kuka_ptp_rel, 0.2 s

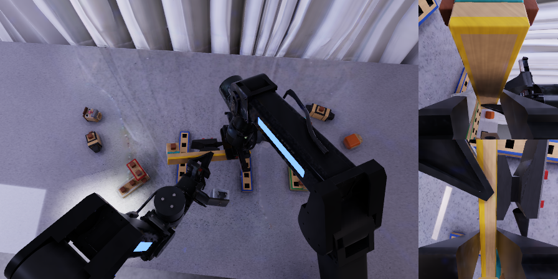R joints 23 135 115 -74 -12 103, 387 -41 99, -16 18 -97, 98 18 -12, 15. L joints -36 118 29 76 -6 93, 373 12 112, 85 -48 -22, 15 -18 97, 31. Camera 150 -6 709, 42 3 -91, 2 -100 -2

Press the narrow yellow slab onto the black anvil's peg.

R: PTP_REL {A1 0.11, A2 0.16, A3 0.15, A4 -0.07, A5 0.19, A6 0.19}
R: GRIP(2.0)
L: PTP_REL {A1 0.00, A2 -0.10, A3 0.01, A4 -0.22, A5 -0.13, A6 0.02}
L: GRIP(17.4)
